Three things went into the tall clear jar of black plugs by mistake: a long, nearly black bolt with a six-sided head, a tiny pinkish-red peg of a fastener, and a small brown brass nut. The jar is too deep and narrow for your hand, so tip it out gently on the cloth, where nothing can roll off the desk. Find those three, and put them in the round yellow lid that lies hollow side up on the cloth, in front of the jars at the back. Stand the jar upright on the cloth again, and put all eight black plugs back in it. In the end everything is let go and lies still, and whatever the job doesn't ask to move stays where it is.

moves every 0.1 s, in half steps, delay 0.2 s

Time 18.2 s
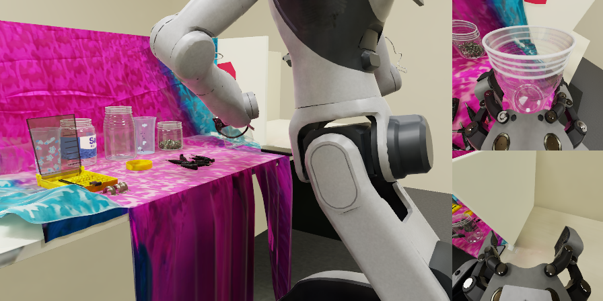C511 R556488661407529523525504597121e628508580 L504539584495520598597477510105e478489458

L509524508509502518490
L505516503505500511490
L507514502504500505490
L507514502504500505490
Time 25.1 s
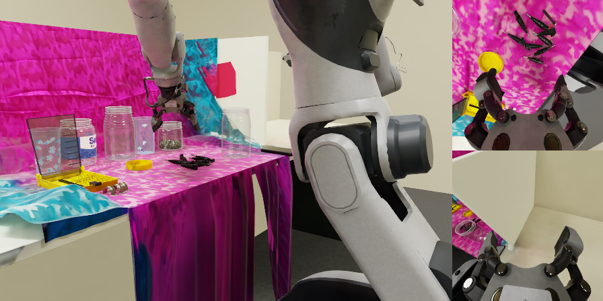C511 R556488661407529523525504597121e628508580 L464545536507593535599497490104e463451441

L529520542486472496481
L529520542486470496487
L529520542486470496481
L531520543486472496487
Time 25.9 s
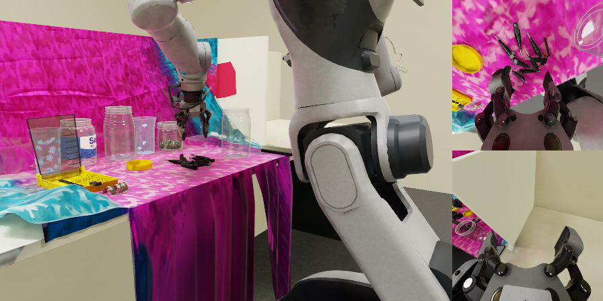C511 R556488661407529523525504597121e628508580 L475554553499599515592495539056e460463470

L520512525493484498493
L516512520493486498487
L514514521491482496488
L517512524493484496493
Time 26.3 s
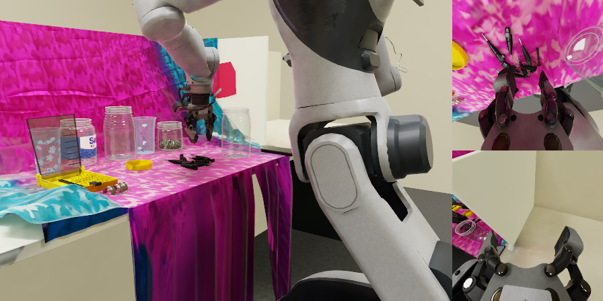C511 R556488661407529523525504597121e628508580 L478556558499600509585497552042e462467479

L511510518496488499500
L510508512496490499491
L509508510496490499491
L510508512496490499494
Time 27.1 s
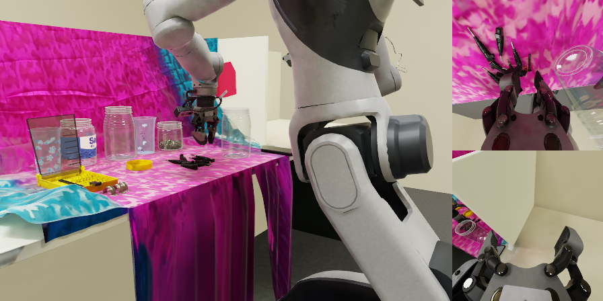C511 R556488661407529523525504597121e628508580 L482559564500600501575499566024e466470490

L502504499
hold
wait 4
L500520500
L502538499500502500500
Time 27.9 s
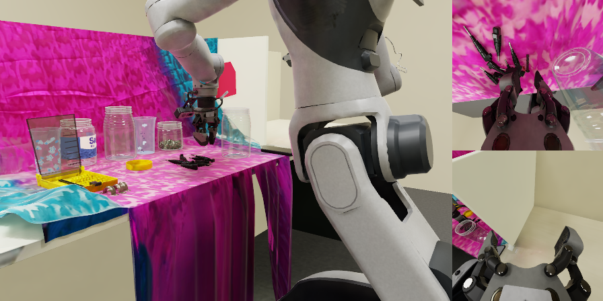C511 R556488661407529523525504597121e628508580 L483559565501600500574499567024e467471491

L503550497
L503554497498504501500
L503542495
L503528495
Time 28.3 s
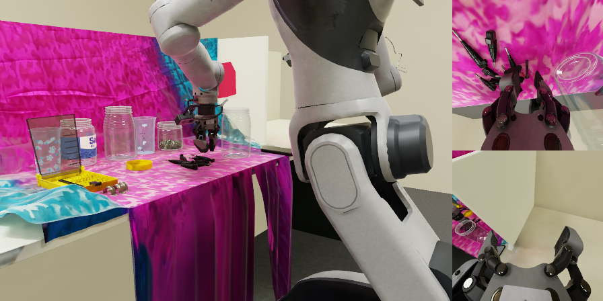C511 R556488661407529523525504597121e628508580 L483568565501600501575499566024e470475492

L499514498500500500487
L499508498500500500487
L500504500500500500490
hold
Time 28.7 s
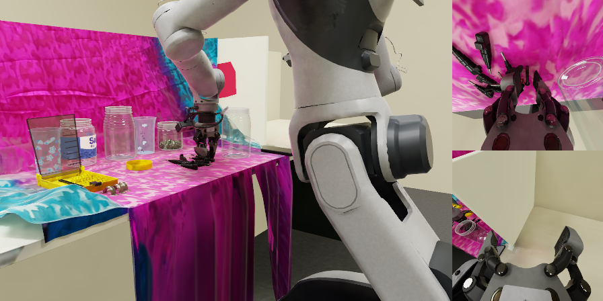C511 R556488661407529523525504597121e628508580 L483572565501600500575499566013e471477493

hold
hold
L500500500500502500491
L500500500500502500491
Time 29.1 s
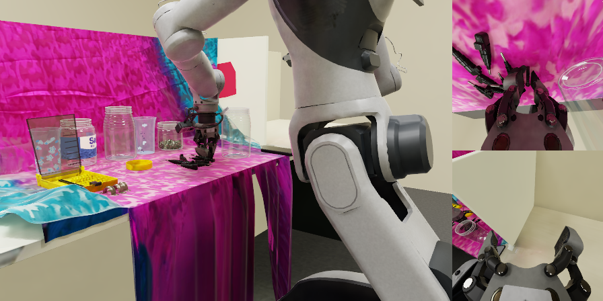C511 R556488661407529523525504597121e628508580 L483572565501600500575499566009e472477493

L499500498500500500494
L499502498498500501495
L499500498498500501495
L494474495500504500495
L490448493500508500495
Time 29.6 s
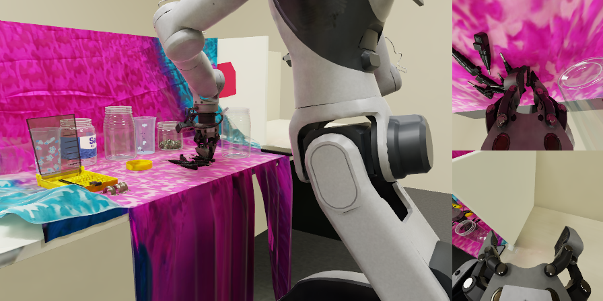C511 R556488661407529523525504597121e628508580 L483572565501600500575499566006e471476492

L468446489501520502495
L451458481501532502495
L440476472501536502495
L442484471501536502495
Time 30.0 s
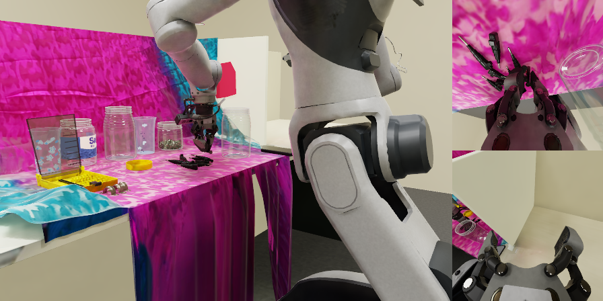C511 R556488661407529523525504597121e628508580 L480564563501600500582499557006e467471490

L444490471499536502495
L444490472499536502495
L442490471501534502495
L439490470500534500495
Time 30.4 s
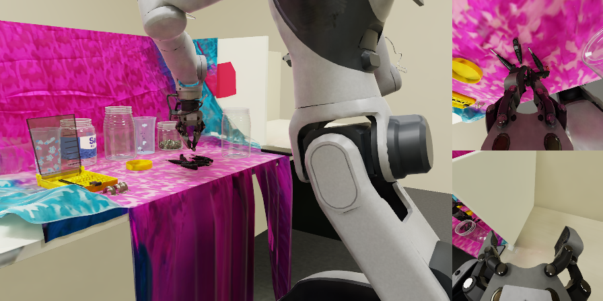C511 R556488661407529523525504597121e628508580 L470561558501600500595499531006e462464485

L437494468499534502495
L433498469499534502495
L432504468501534502495
L428508467501532502495
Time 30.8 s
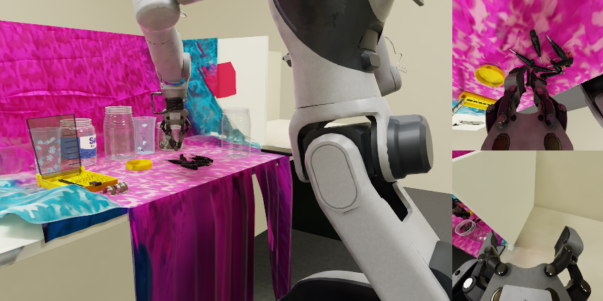C511 R556488661407529523525504597121e628508580 L457560551501600500600499501006e460460481

L453506476498518501495
L459508481499514502495
L460512483501520502495
L454514478501516502495
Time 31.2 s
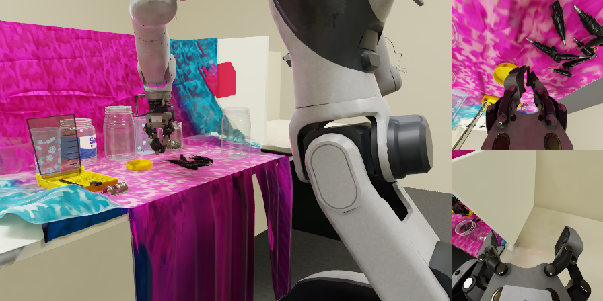C511 R556488661407529523525504597121e628508580 L448562547501600500598499482006e459458478

L461510482500512500495
L476506488500506500495
L481504491501506502495
L483506490500508500495
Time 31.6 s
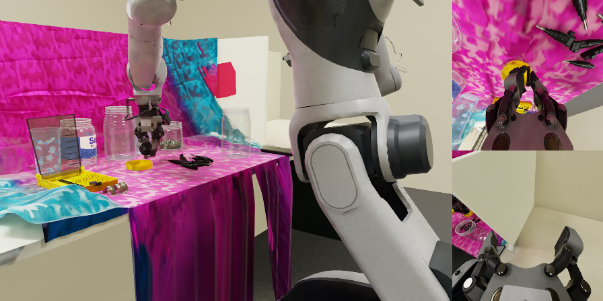C511 R556488661407529523525504597121e628508580 L441564543501600500596499473006e459458478

L482506489
L483504492500504500495
L488506493500506500495
L485506492498506501495
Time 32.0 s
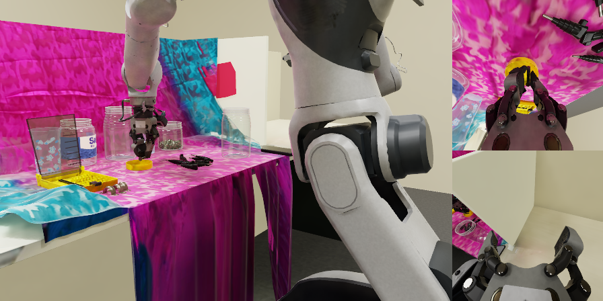C511 R556488661407529523525504597121e628508580 L438565542501600500595499468006e459458478

L488506493498506501495
L493504498e503508495
Le502508493
hold
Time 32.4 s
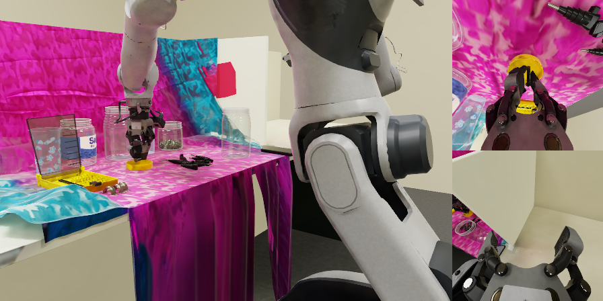C511 R556488661407529523525504597121e628508580 L435566540500600499593500464006e459458478

hold
hold
L498510499
L498520499
L502516501500500500514
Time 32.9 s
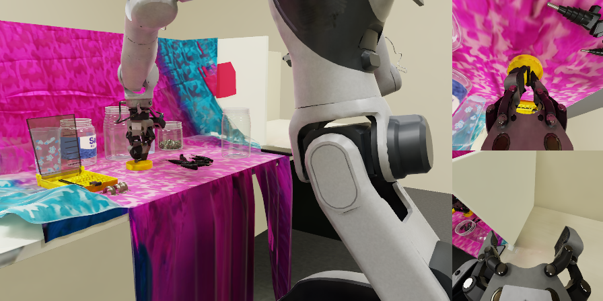C511 R556488661407529523525504597121e628508580 L435567540500600499593500464006e459459478

L504508501500500500510
L502502501500500500507
hold
hold
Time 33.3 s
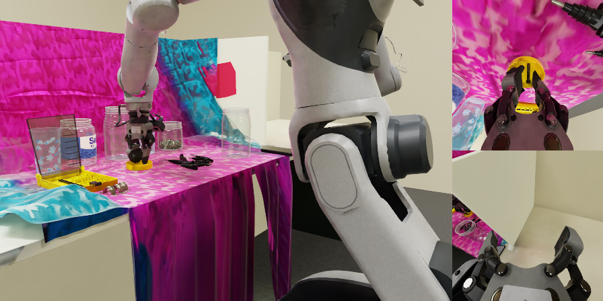C511 R556488661407529523525504597121e628508580 L435569540500600499594500465015e460461478

hold
L500478500
L500454500
L511444518502488501500
L525446535502474501500
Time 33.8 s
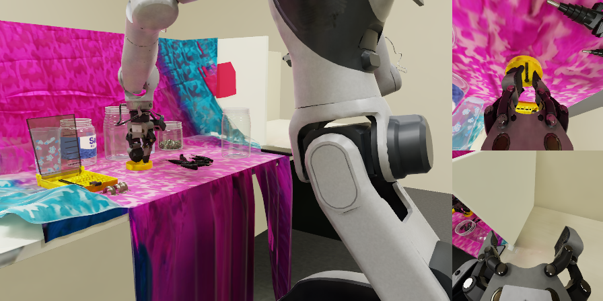C511 R556488661407529523525504597121e628508580 L436567540501600499593499465015e459460478

L539468541502470499500
L539486543502470499500
L546498543502470499506
L548500542502468499506
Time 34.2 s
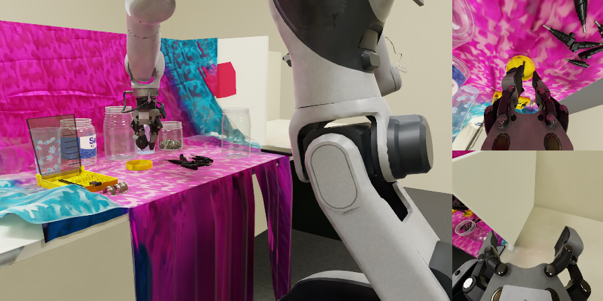C511 R556488661407529523525504597121e628508580 L441559546500600499599500486015e459457478

L547500541501468498506
L545500541501468498500
L545500541499468498500
L543500540499470498500
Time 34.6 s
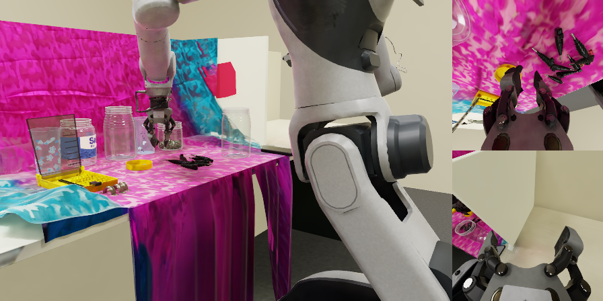C511 R556488661407529523525504597121e628508580 L450559554500600500599500511022e460460483

L526500526502484499500
L523500521502486499505
L523500521500480500505
L526498524499484498500
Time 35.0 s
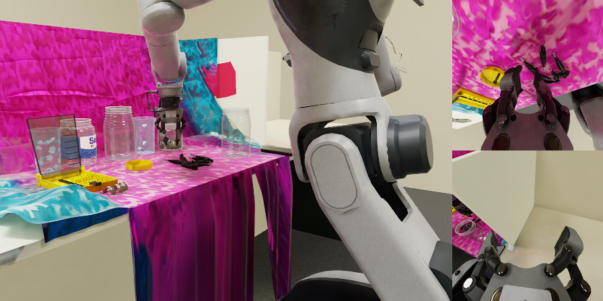C511 R556488661407529523525504597121e628508580 L455559559500600500597500526023e462462487

L518500518500488500500
L513500515502488499500
L514500513502490499500
L512498513500492500500
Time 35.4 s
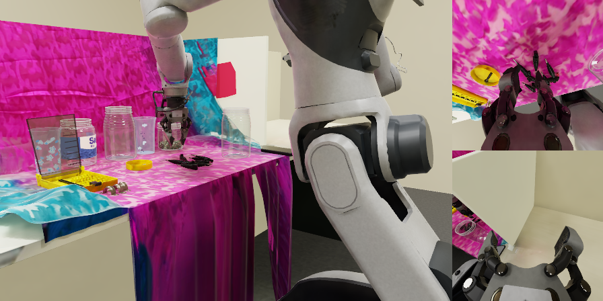C511 R556488661407529523525504597121e628508580 L459559562500600499593500537027e463464490

L514498513500492500500
L512498513502490499500
L509500510501492498500
L507498508
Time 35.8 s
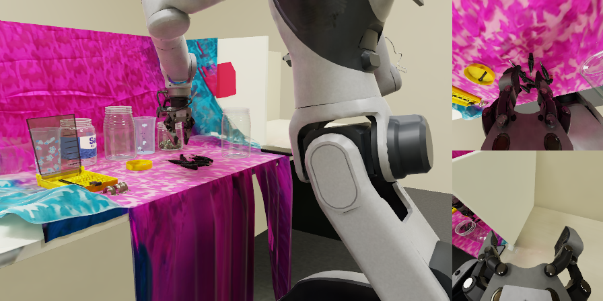C511 R556488661407529523525504597121e628508580 L462559564500600500590501544027e464465491

L501498504
hold
hold
L501526502
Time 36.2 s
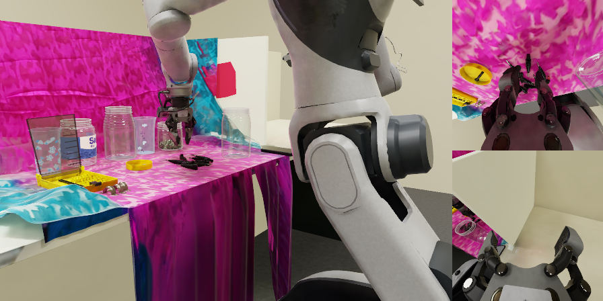C511 R556488661407529523525504597121e628508580 L462559565501600500589500545027e465466492

L502554501
L505562496498502501500
L503558495
L499534498500502500490
L501514498500500500490
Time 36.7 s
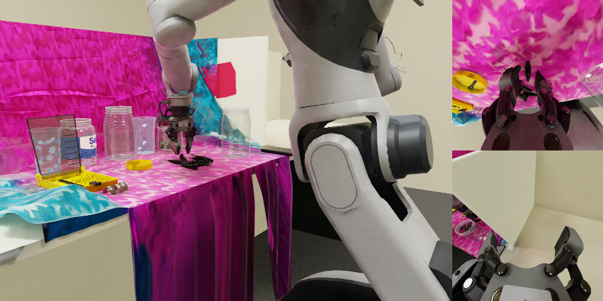C511 R556488661407529523525504597121e628508580 L463570566500600500589500545027e468470494

L500502500500500500488
L500500500500500500493
L500500500500500500493
hold
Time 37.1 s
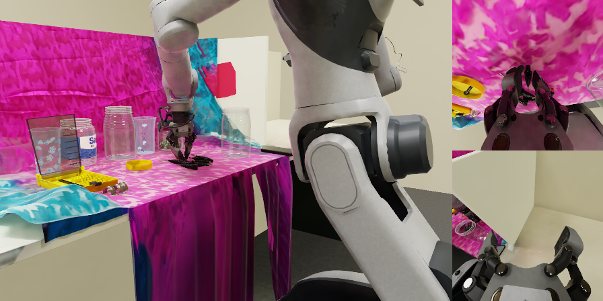C511 R556488661407529523525504597121e628508580 L463571565501600500589500545013e469471495

L500502500500500500488
L500502500500500500488
L500500500500500500489
hold
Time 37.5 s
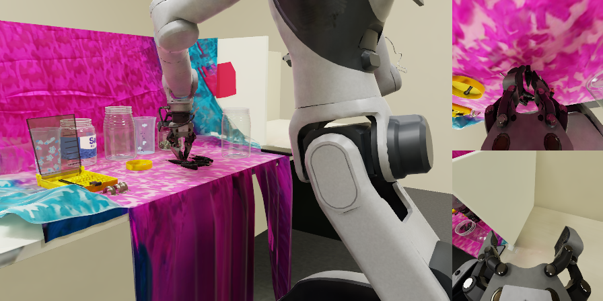C511 R556488661407529523525504597121e628508580 L463571565501600500589500545011e469471495

hold
L500474500
L500448500
L505416511512508505490
L513400517521516507490
L524408518527520507490
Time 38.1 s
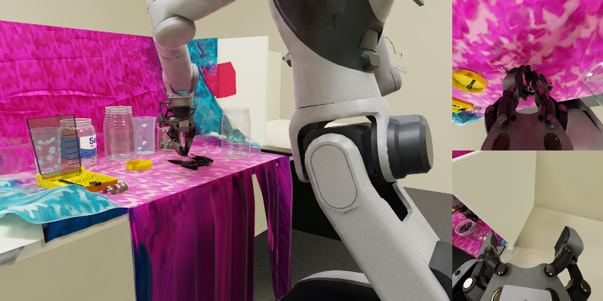C511 R556488661407529523525504597121e628508580 L464565565500600501590499544011e466468492

L525420520529522508490
L528428517529522508490
L526426519529522508490
L528428517529522506490
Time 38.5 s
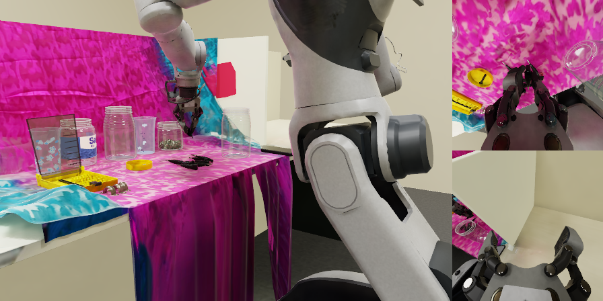C511 R556488661407529523525504597121e628508580 L469548569497598519595497531011e461462482

L528426519529522508490
L533428520529522508490
L542428521529522506490
L557430525530522504490
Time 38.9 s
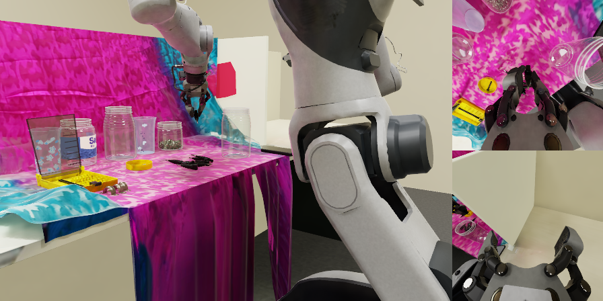C511 R556488661407529523525504597121e628508580 L475534573496592540599498514011e458458473

L569432530530522502490
L580436533529522500490
L585440534529522498490
L572452525522518498490
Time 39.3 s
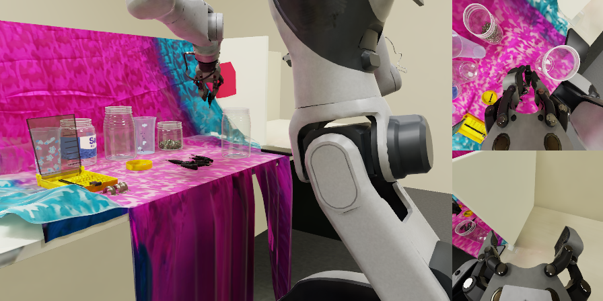C511 R556488661407529523525504597121e628508580 L487520579502581559600499498011e458456468

L556462519516514499490
L530480510510506499490
L511492503e504510499
hold
